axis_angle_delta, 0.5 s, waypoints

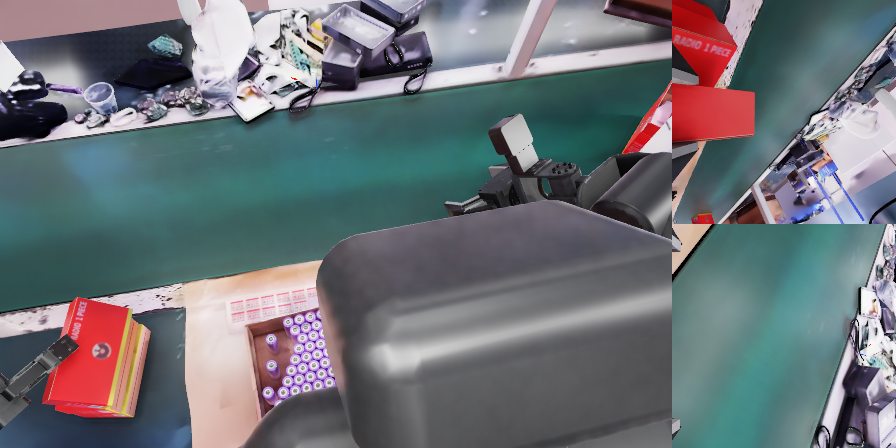R 433 -227 153, 61 36 -71, 51 -86 -1, 107. L 264 441 161, 73 -57 -37, -11 -63 77, 44. Camera 16 78 852, 48 -9 -87, -18 -98 0

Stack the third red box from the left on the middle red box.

right position: 0.0 0.0 0.0
left position: 0.8 -0.3 -1.3; rotation: 0.25 -0.97 -0.04 0.3; gripper: 8.5
